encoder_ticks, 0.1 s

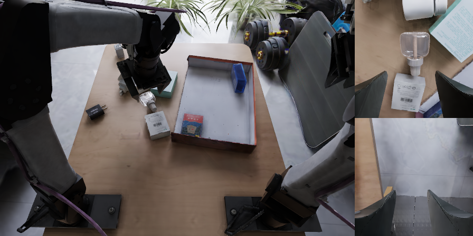R joints -36 89 82 -64 -14 -34, 273 -402 171, 40 0 -92, 0 -100 0, 44. L joints -31 103 75 -51 -21 -58, 318 82 72, 34 22 -91, 49 -87 -3, 68. Camera -107 -14 547, 58 1 -82, 1 -100 0
1637,3066,2986,1325,1888,1664,44,1701,3216,2898,1466,1805,1392,68

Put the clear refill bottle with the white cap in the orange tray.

1637,3066,2986,1325,1887,1664,45,1702,3237,2866,1517,1804,1394,67
